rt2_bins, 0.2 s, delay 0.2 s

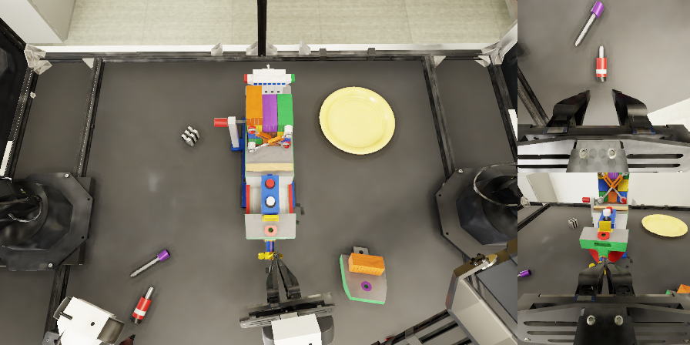R -92 -20 110, 95 14 -29, 15 -99 0, 0. L -215 262 61, 31 -13 -94, -39 -92 0, 37. Camera -119 9 684, 32 0 -95, -1 -100 -1

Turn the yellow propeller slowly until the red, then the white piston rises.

0 128 130 129 128 128 128 255 128 128 128 128 128 128 111
